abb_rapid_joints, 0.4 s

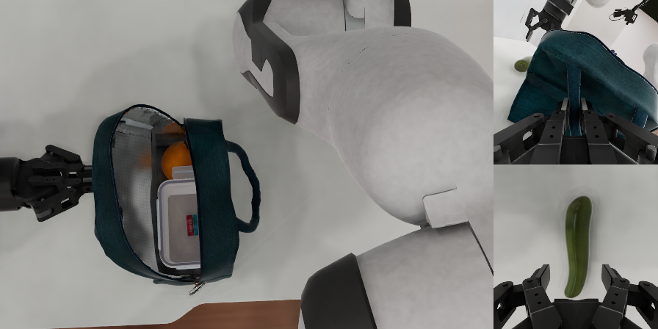R joints 51 17 -40 -133 17 145 -148, 508 -159 101, -1 -2 -100, 98 20 -1, 63. L joints 5 33 22 -141 -69 78 99, 338 175 108, 2 -100 -4, -83 -4 55, 12. Camera 142 -23 1010, 22 -1 -97, -5 -100 0
T_ROB_R: MoveAbsJ [51.1,17.5,-39.6,-133.2,17.4,144.7,-148.0], vmax, fine, tool0;
T_ROB_R: g_MoveTo 62.7;
T_ROB_L: MoveAbsJ [4.6,33.1,22.4,-140.8,-68.8,78.2,98.5], vmax, fine, tool0;
T_ROB_L: g_MoveTo 12.4;

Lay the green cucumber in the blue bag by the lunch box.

T_ROB_R: MoveAbsJ [45.9,18.5,-35.0,-132.4,18.9,146.2,-150.4], vmax, fine, tool0;
T_ROB_R: g_MoveTo 62.5;
T_ROB_L: g_MoveTo 0.0;
